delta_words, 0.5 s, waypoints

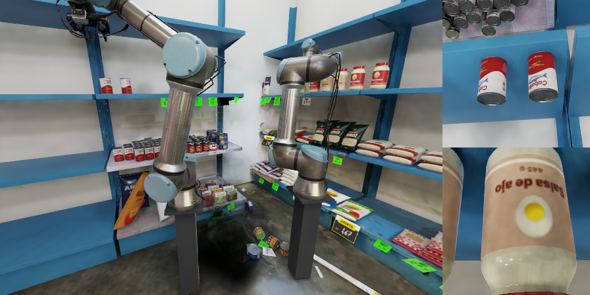R 785 -175 1444, 76 47 45, -51 0 86, 83. L -544 -257 908, -25 53 81, -96 0 -29, 66. Camera 794, 0 26 97, 100 1 0

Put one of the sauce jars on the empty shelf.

R right 8 down 5 away 4 tipaway 0 close 40 L right 0 open 1
